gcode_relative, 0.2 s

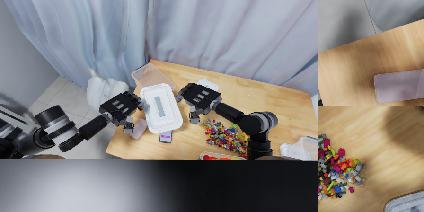R 450 -180 243, -14 67 -73, 85 -29 -43, 117, tips -37 84 168, 54 207 225, 67 239 202, 64 257 170. L 398 163 242, -14 -69 -71, -84 -30 45, 117, tips -34 -91 164, 40 -214 210, 52 -245 187, 49 -262 154. Base. Camera 114 1 904, 50 1 -87, 1 -100 0

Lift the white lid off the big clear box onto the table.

T2 G91 G1 X0.0 Y0.0 Z0.0 A0.0 B0.0 C0.0 S117.3
M100 (base) -6.0 -8.1 -0.5
